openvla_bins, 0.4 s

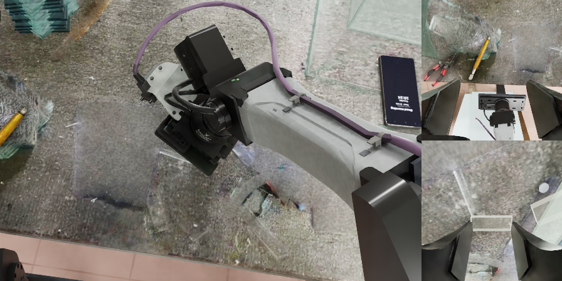R -7 13 726, -35 17 92, 54 -77 35, 51. L -269 -140 468, -3 -6 100, 99 13 3, 87. Camera 699, 8 -37 -93

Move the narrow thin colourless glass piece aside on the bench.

128 128 129 128 128 128 192 128 128 128 128 128 128 255
